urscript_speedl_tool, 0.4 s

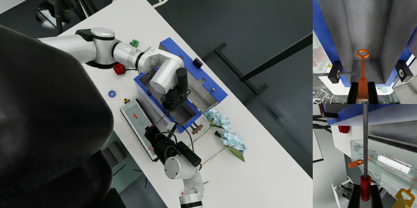R -35 690 24, -52 65 56, 40 76 -50, 14. L 95 667 136, 23 94 -27, 75 0 66, 12. Camera 894, 0 98 22, 100 0 0

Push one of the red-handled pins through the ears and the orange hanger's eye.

speedl(in_tool([0.048, 0.005, 0.005, 0.01, 0.03, -0.04]), a=5) # right
rq_move(255) # right
speedl(in_tool([0.000, 0.000, 0.000, 0.00, 0.00, 0.00]), a=5) # left
rq_move(255) # left
